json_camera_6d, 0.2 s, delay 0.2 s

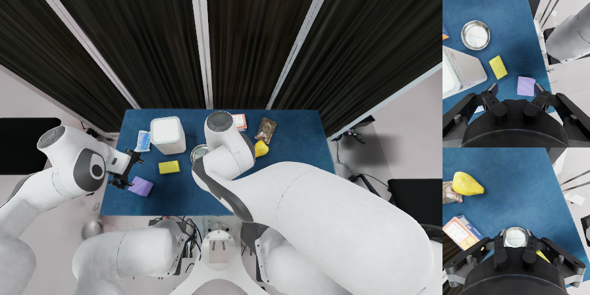R -7 44 738, -1 34 94, -51 81 -30, 46. L -350 107 692, 17 41 90, -27 89 -35, 85. Camera 875, 1 -36 -93
{"right": {"position": [-0.007, 0.044, 0.738], "rotation": [0.860, 0.482, -0.169, -0.511, 0.805, -0.300], "gripper": 0.046}, "left": {"position": [-0.350, 0.107, 0.692], "rotation": [0.948, 0.186, -0.260, -0.273, 0.895, -0.354], "gripper": 0.085}}

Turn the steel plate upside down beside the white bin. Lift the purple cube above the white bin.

{"right": {"position": [-0.056, 0.049, 0.766], "rotation": [0.819, 0.540, -0.194, -0.574, 0.765, -0.292], "gripper": 0.041}, "left": {"position": [-0.373, 0.128, 0.710], "rotation": [0.932, 0.202, -0.300, -0.304, 0.887, -0.347], "gripper": 0.085}}
